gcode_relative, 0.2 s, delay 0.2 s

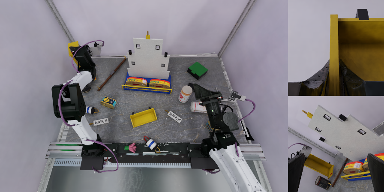R 252 -228 287, 96 14 24, 27 -50 -82, 84. L 534 466 299, 84 55 2, 2 -1 -100, 8. Camera -108 16 857, 49 3 -87, 1 -100 -3

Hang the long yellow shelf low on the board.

T1 G91 G1 X0.0 Y0.0 Z0.0 A0.0 B0.0 C0.0 S84.0
T2 G91 G1 X0.4 Y-0.6 Z0.0 A0.0 B0.0 C0.0 S0.0
